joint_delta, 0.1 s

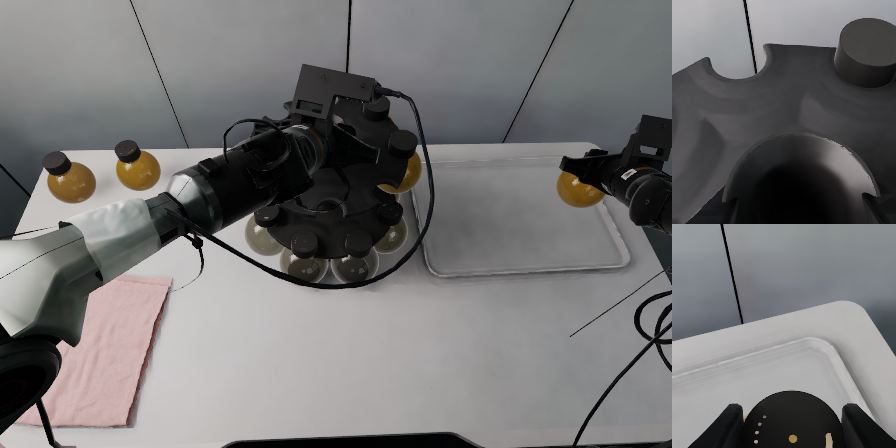R joints -17 101 -54 3 -9 -4, 456 -449 167, 80 -25 -55, -29 -96 1, 41. L joints -42 106 -83 47 28 -58, 440 5 251, 77 -25 -58, -31 -95 0, 38. Camera 1 16 687, 55 -3 -84, -3 -100 2

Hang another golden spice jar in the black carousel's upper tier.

R526450529520526479495 L500500500500500500498
